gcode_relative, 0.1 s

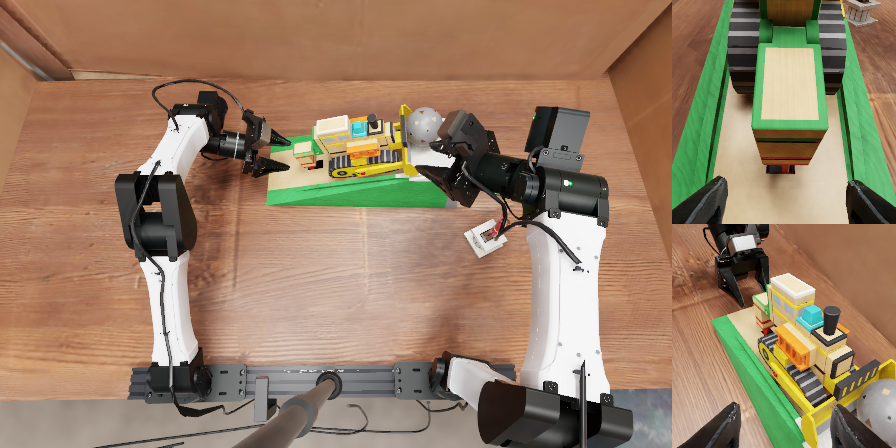R 352 -188 303, 53 67 -52, 83 -54 14, 40. L 481 78 90, -4 -94 -33, -100 4 2, 56. Camera 53 -33 850, 33 0 -95, -1 -100 0

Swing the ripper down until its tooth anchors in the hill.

T1 G91 G1 X-0.1 Y0.3 Z0.1 A0.0 B0.0 C0.0 S40.1
T2 G91 G1 X0.2 Y0.5 Z-0.6 A0.0 B0.0 C0.0 S55.9
